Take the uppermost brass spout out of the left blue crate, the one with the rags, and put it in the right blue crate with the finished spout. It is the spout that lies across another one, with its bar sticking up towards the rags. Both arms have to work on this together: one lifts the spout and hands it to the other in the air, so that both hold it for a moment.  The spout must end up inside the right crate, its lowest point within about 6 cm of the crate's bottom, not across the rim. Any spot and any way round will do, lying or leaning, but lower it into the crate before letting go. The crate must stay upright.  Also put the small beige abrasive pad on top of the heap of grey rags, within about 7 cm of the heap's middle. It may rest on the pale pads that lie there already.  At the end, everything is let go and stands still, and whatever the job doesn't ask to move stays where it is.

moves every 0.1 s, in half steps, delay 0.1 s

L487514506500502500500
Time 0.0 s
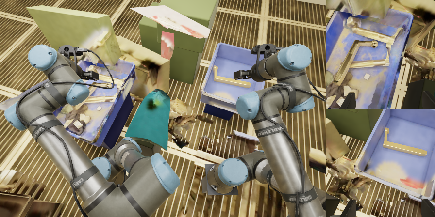C560 R587664386499587550600501501087 L405667387500589546600500499087

L475528514498504500500
L451556526496506497500
L439572534494508497500
L424588540494510497492
L420592543494512497492
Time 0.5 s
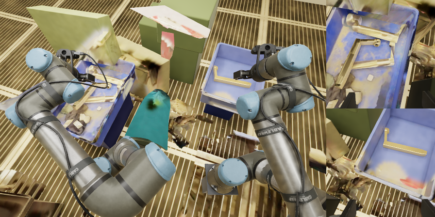C560 R587664386499587550600501501087 L395679393503590543600499494087

L415596545495512495488
L417596545495512495500
L417596545494512497492
L417598545494512497500
L415598545494512497493
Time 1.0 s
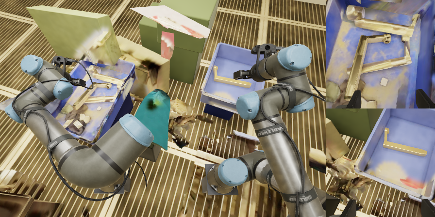C560 R587664386499587550600501501087 L376702403510592539599496485071

L415598545495512495500
L419594545494512497494
L426596544494510497500
L442600543496508497495
L456602543496506497500
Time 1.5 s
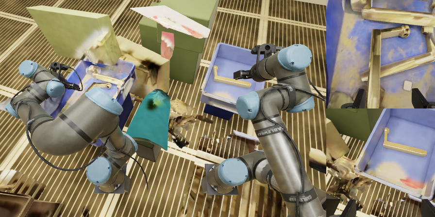C560 R587664386499587550600501501087 L359725414516593533597492476065

L483598540
L502594537
L512574524
L509556518
L505526509
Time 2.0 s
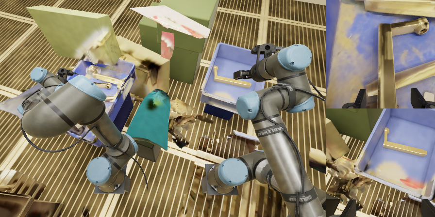C560 R587664386499587550600501501087 L358743421517593532596491475062

L501512504
hold
hold
L501516504500502500500
L504530511
L510548516502502502500
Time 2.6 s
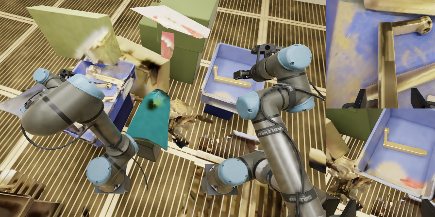C560 R587664386499587550600501501087 L358747422517593532596491474062

L511552518
L510546516502500500495
L508536512500500500495
L507526509500500500492
L507524509
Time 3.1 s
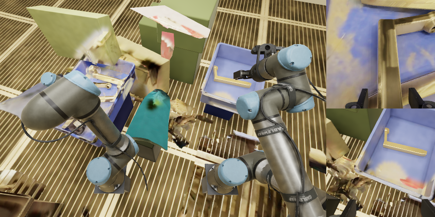C560 R587664386499587550600501501087 L360757425516593533596492474057

L503514505500500500485
L502506502500500500488
L500500500500500500460
L500498500500500500460
L500498500500500500460
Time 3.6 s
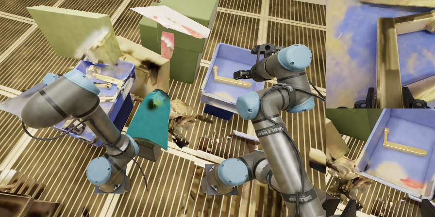C560 R587664386499587550600501501087 L360758426517593533596492474028

L500498500500500500472
L500498500500500500472
L500498500500500500472
R487502504498504502500 L498476498
R474506510495510503500 L497454495
R450510518491518505500 L499416494502502500490
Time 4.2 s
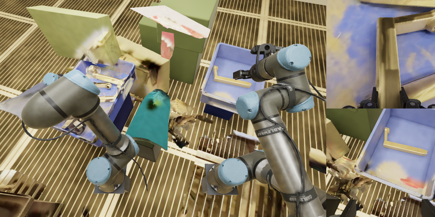C560 R585665387499587548600502498087 L361755425517593532596492474029

R438514522489522506500 L502396490
R418518529484528510494 L521376483504506501490
R410520531482532511494 L537372476504508501490
R401522534480536511492 L556370471504512499490
R399522534482536511500 L562370470504512499490
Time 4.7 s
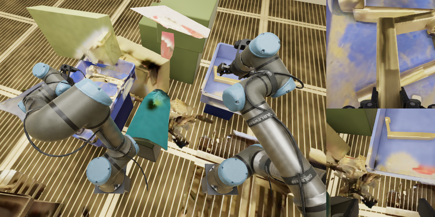C560 R567669393502593537597507475081 L367729420519593533595491469029

R399522536482538513495 L586388470506518499490
R399522534480538513500 L604402471508522499490
R401522534480538513494 L626430474509528497490
R399522534480536511500 L634446478509528497490
R399522534480536513494 L641470479509530497490
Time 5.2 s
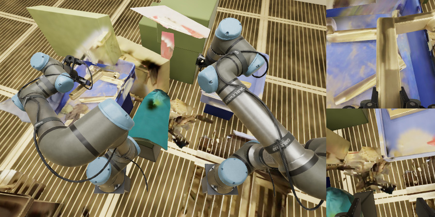C560 R541675402501598520582510444073 L394708413527590533586492450029

R399522534480536513500 L645478482509532497490
R399522534480538513495 L647488482509534497490
R399522534480538511500 L647488484509534495490
R397522533480536511495 L645492482511532496490
R399522534480536511500 L647490484511532496490
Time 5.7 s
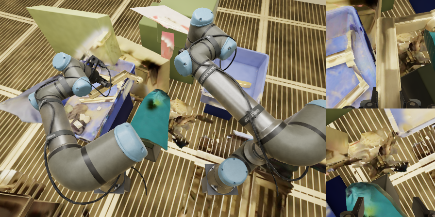C560 R518680409495600504561506421067 L428706409538587531570494429029

R398524529482534511495 L647490484511532498490
R396526525484532511500 L647490484509532497490
R397530511488524508500 L645490482509532497490
R399532499491518507500 L643490483509532495490
R416532484493508503500 L622490486509528497490
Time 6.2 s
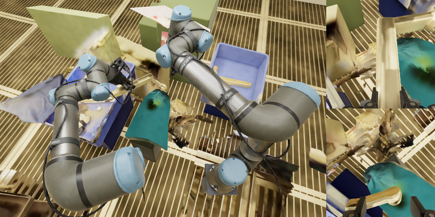C560 R495686412488599495543501410063 L461703404548584525550498413029

R429528478 L599494488507522497490
R453522480 L564496493504514499490
R464518484 L541496499502508498490
R483510493 L516496501
R492506497 L508496503
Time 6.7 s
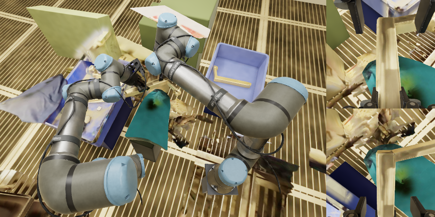C560 R485690409487599494542500409063 L473703403550583523542499409029

L502498502
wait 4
R496522499502500498500
R492544497505500497500
R487560494505500497495
R487562494504500499495
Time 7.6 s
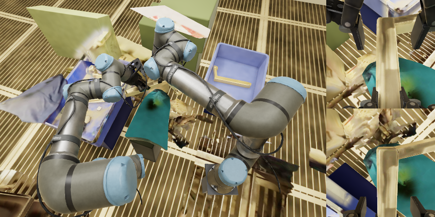C560 R484696408489599496542501409063 L473703403550583523542500409029

R490550496502500500489
R494538497500500500493
R498518500500500500482
R498506498500500500487
R498500498500500500460
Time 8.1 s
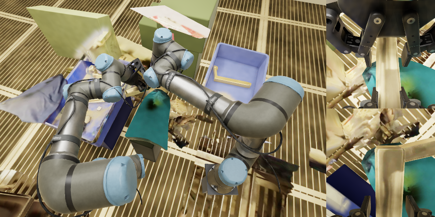C560 R483704408489599497542502409041 L473703403551583523542500409029

R498498498500500500460
R500496500500500500460
R500496500500500500471
R498496500500500500471
R498496500500500500470
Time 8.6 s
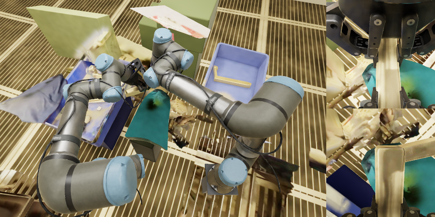C560 R483704408489599497542502409029 L473703403551583523542500409029

hold
hold
hold
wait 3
L498500500500500500533
L498500500500500500533
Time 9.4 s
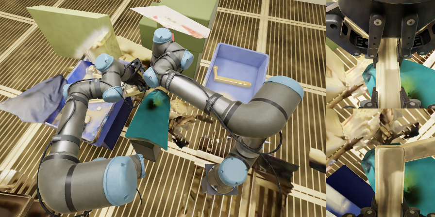C560 R483704408490599497542502409029 L473703403551583523542500409029

L498498500500500500533
L498500500500500500523
L487480494500500500510
L475462490
R522500504500504500490 L453430480
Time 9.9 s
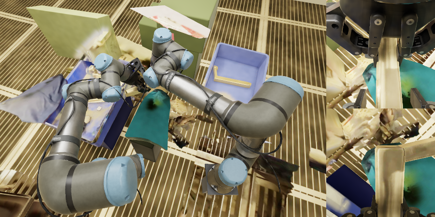C560 R483704408489599497542502409029 L471700402551583523542500409062

R543502509500508500490 L439414476500498500500
R582506518500514500490 L417424478494480501500
R604506523500518500490 L403452486488464502500
R629506528500522500490 L401494496482450501500
R635506529500524500490 L413516502482448501500
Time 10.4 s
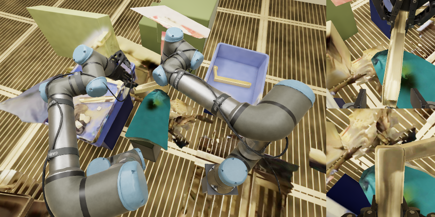C560 R501705412489599498532501405029 L453686399546585527558495419062

R639508529500524500490 L424534506482446501500
R639508529500524498490 L428536506481448503500
R639508529500524498490 L430536506482448501495
R639508529500526498490 L432534507480446501495
R639508527500526500490 L432534505480446501494
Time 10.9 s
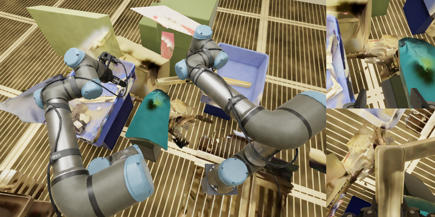C560 R533707419490600499512501401029 L436693401532589531586486452057

R639508527500526500490 L434534505480446501500
R641508528500524500490 L434534505482446501500
R639510529500524500490 L436534506482446501500
R639510529500524500490 L437534504480446501500
R637508531500524500490 L437534504480448501500
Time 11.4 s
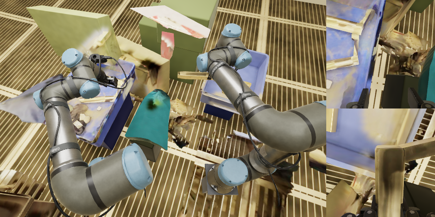C560 R568709426490600501490500400029 L420702402517595527598482500056

R639508531500524498490 L434532505479446503500
R639510531498524498490 L434532505481446503500
R639512529498524498490 L434532505482446501495
R639514529498524500490 L434532505482448501495
R628536525500522500490 L432532507482448501494
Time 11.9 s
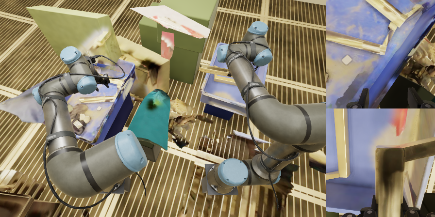C560 R600712433492600502471500404029 L405709404507598518589486543051

R620558524500522500490 L430534505482446501500
R584592516500516500490 L428536504482446501500
R561612512500510500490 L426536506482446501500
R528624505 L428536506482450501500
R516626501 L430534505482454501500
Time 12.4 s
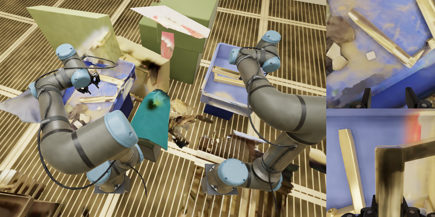C560 R616731437492600504462500407029 L390716405501600506566495575049

R503628496 L451524502486468502500
R502628498 L467516501492478501500
R500620498 L488508498496492499500
R500610498 L492504499
R501580496
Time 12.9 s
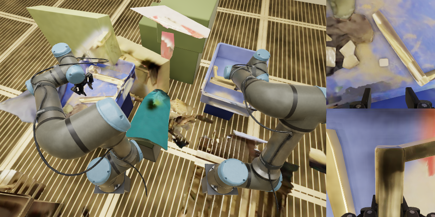C560 R616761437492600504462500407029 L383720406500600500554500584049

R500558498
R500536498
R500532498
R501518496
R500510498
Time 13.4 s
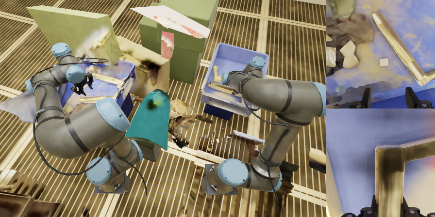C560 R616768437492600504462500407029 L383720406501600499554500584049

R500504498498502500520
R500504498498502500520
R500502498500500500520
R500502498500500498516
hold
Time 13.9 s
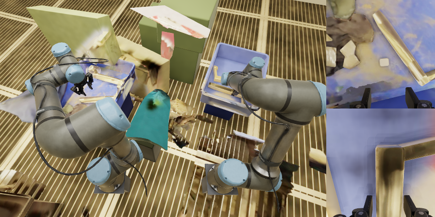C560 R616768437492600504462500407049 L383720405501600499554500584049

hold
R503502496
R503502496
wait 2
R500478498 L500522500500498500500
R500456498 L500544500
R500414500 L502584498500494500500
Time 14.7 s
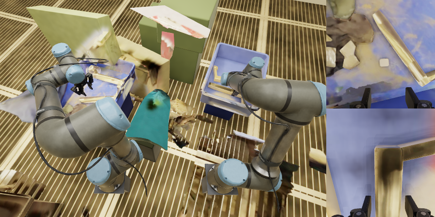C560 R616765436493600503462500408050 L383723406500600499553500585049

R500390502 L502606498500492500500
R500366502 L502622498500492500495
R500362500 L500622498500494500495
R500372500 L500614498500498500495
R500388500 L500606498
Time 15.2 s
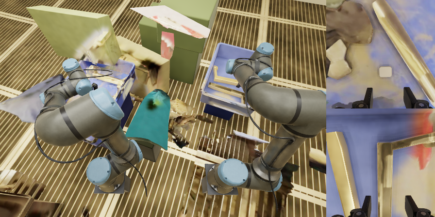C560 R616737436493600503462500408050 L383749405500600500549500587044

R500426502 L502582500
R500450502 L502564498
R500478500 L502532498
R500488500 L502514498
hold
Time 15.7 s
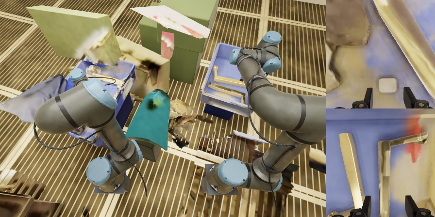C560 R616726436493600503462500408050 L383761405500600499549500587044

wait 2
L502516500
L502532500
L502538500
L500530500
L500524500
